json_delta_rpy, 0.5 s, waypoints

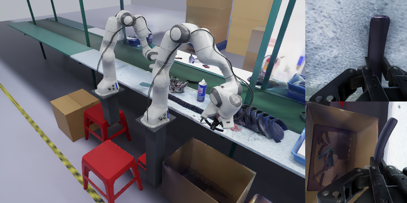R 76 -696 829, 27 38 -88, 94 8 33, 8. L 423 94 757, -1 0 -100, -19 98 0, 22. Camera -917 -1127 1675, 60 59 -54, 70 -71 0

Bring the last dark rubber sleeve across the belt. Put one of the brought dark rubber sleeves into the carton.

{"right": {"position": {"x": -39.1, "y": -40.3, "z": -180.0}, "rotation": {"roll": -0.2, "pitch": -3.3, "yaw": -5.2}, "grip": 0.00}, "left": {"position": {"x": -1.6, "y": -1.3, "z": 5.3}, "rotation": {"roll": 0.5, "pitch": -0.7, "yaw": 0.9}, "grip": 0.63}}
